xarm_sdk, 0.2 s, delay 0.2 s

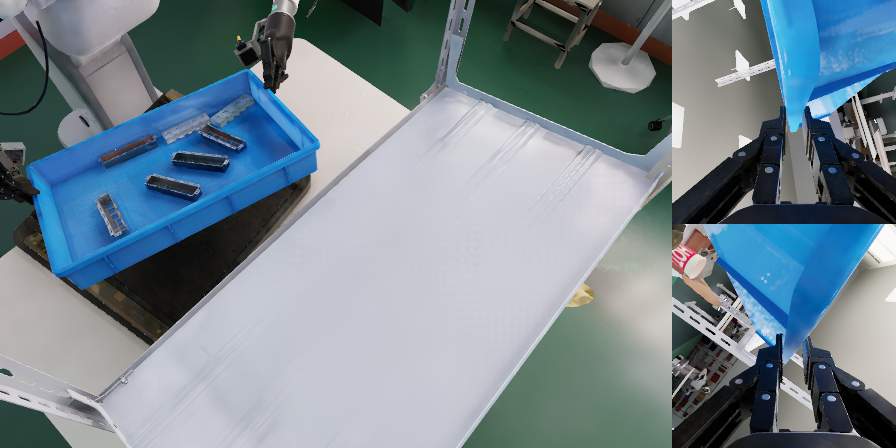R 200 -411 298, 97 22 -9, -7 61 79, 14. L 360 111 299, 61 -78 11, 35 15 -93, 13. Camera 1007 -420 1207, -30 36 -89, 75 66 1
right.set_servo_cartesian([200.1, -411.3, 297.9, 96.2, 37.5, 106.3])
right.set_gripper_position(124)
left.set_servo_cartesian([359.8, 110.6, 298.9, -83.3, 21.2, -139.4])
left.set_gripper_position(117)

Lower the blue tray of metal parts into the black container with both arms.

right.set_servo_cartesian([151.4, -405.2, 250.2, 102.4, 34.9, 107.8])
right.set_gripper_position(0)
left.set_servo_cartesian([333.7, 105.5, 246.6, -87.3, 17.7, -143.4])
left.set_gripper_position(0)
